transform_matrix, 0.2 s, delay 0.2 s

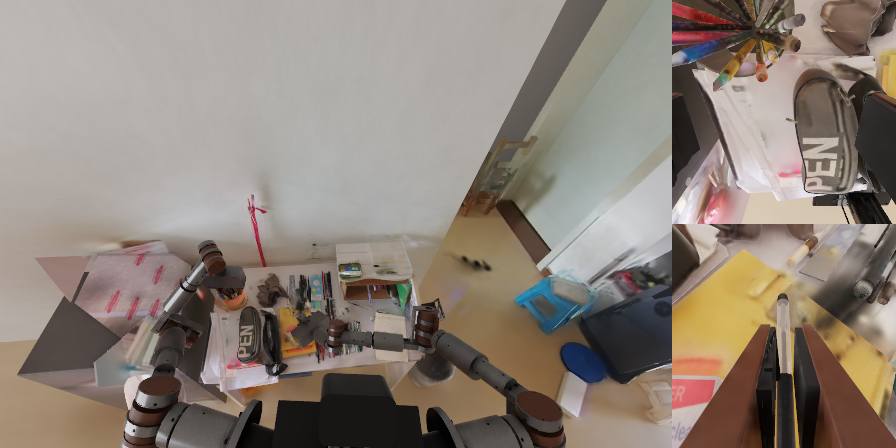R 430 173 37, 59 53 -61, 67 -74 1, 7. L 467 444 206, 1 -1 -100, 2 -100 1, 72. Camera -67 45 1222, 67 -1 -74, 3 -100 3
right matrix: 0.451 0.672 0.588 0.430 0.416 -0.740 0.528 0.173 0.790 0.007 -0.613 0.037; gripper: 0.007
left matrix: 1.000 0.021 0.012 0.467 0.021 -1.000 -0.014 0.444 0.012 0.014 -1.000 0.206; gripper: 0.072

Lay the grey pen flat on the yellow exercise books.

right matrix: 0.456 0.670 0.586 0.430 0.416 -0.742 0.525 0.174 0.786 0.004 -0.618 0.036; gripper: 0.000
left matrix: 1.000 0.020 0.013 0.467 0.020 -1.000 -0.012 0.447 0.012 0.012 -1.000 0.206
